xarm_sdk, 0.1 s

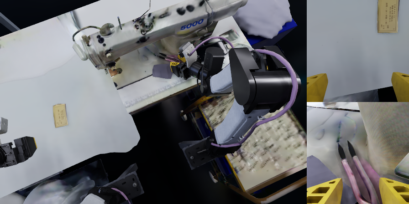R 371 -232 14, 81 35 -47, 36 -93 -8, 42. L 264 375 144, 29 -7 -95, -18 -98 2, 73. Camera 106 -7 704, 20 -9 -98, -41 -91 0
right.set_servo_cartesian([371.4, -231.6, 13.6, -170.6, -61.5, 13.0])
right.set_gripper_position(376)
left.set_servo_cartesian([263.8, 375.0, 144.5, 179.0, -17.5, -10.1])
left.set_gripper_position(661)

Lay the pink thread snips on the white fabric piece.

right.set_servo_cartesian([366.7, -229.4, 10.0, -170.1, -60.5, 11.7])
right.set_gripper_position(279)
left.set_servo_cartesian([263.6, 374.8, 144.4, 179.0, -17.5, -10.1])
left.set_gripper_position(667)
